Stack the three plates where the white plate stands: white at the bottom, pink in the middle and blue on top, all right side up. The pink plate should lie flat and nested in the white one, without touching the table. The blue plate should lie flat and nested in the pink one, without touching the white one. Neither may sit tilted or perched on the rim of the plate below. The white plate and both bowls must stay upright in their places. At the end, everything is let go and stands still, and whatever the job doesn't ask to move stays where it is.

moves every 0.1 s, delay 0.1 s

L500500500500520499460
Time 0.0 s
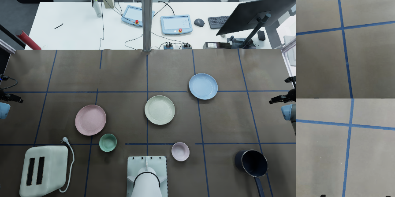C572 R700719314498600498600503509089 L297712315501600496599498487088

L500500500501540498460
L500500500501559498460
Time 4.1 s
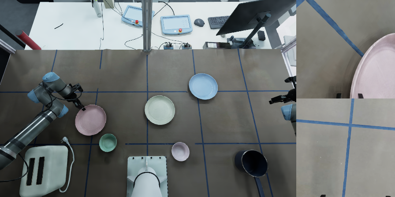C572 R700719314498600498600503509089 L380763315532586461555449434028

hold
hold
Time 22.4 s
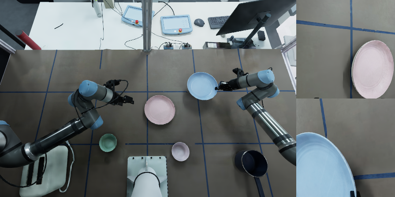C572 R623746349450586512583552481004 L469725314552586499586448499088

hold
hold
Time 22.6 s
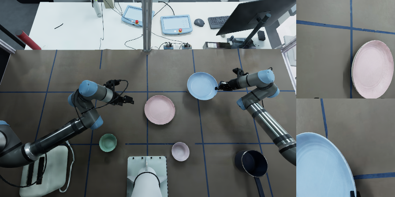C572 R622745349450586512584552481004 L469725314552586499586448499088

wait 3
R482500498500497500497
R435504489500491499497
R372508471499482499497
R379508472500483499497
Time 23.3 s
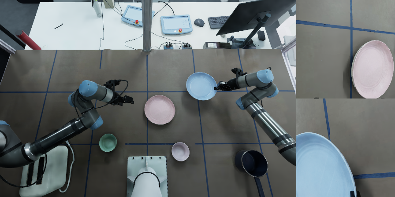C572 R615746348450586510584551484004 L469725314552586499586448499088

R336507448500477499497
R373504455500483499497
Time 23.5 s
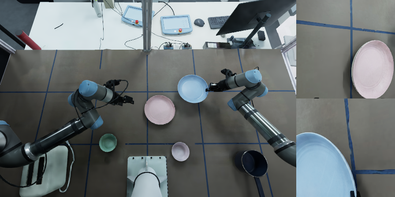C572 R597747344449586505586551492004 L469725314552586499586448499088

R405502464500487500497
R384498444500484500497
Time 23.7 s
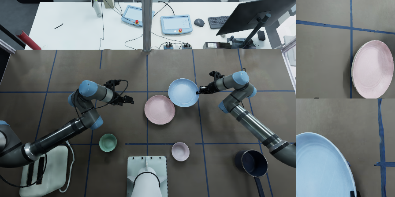C572 R581747338449586501586551498004 L469725314552586499586448499088

R370495428499481501497
R389495436499484501497
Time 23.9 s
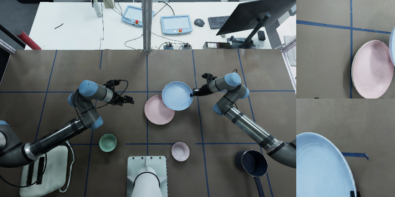C572 R569747333449586498586551503004 L469725314552586499586448499088

R403493439499485501497
R437495457500490501497
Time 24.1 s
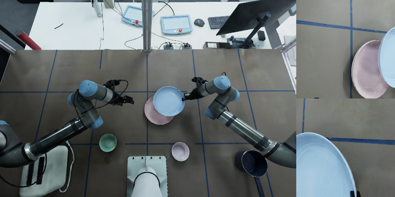C572 R555746324449586494585551509004 L469725314552586499586448499088

R461496472500494501497
R478498484500497500497
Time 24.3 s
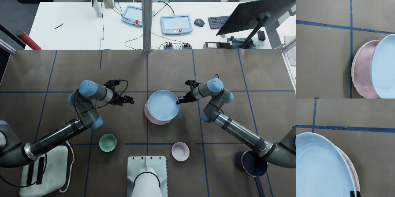C572 R548746320449586492585551513004 L469725314552586499586448499088

R489499491
R494500495
